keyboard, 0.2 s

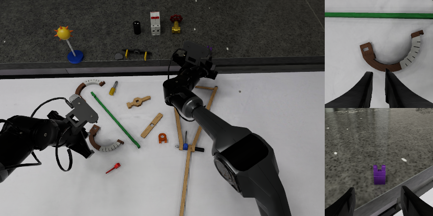R 138 578 516, 48 30 82, 86 2 -51, 47. L -225 587 238, 11 91 39, 71 21 -67, 14. Camera 710, 0 88 48, 100 0 0

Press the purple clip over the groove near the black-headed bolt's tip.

R> a1 f1 L> x1
